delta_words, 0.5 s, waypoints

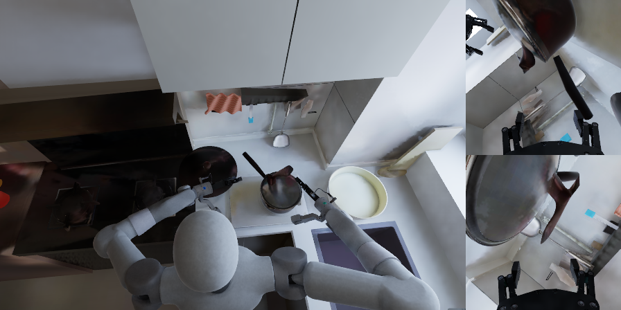R 300 1048 489, -34 44 83, -60 -78 17, 71. L -3 1090 539, 89 18 41, -37 81 45, 71. Camera 1224, -1 85 53, 100 2 0

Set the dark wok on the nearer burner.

R left 153 up 46 away 111 tipnear 4 cw 8 tipleft 8 close 1 L left 179 up 23 away 44 tipnear 15 ccw 10 tipleft 2
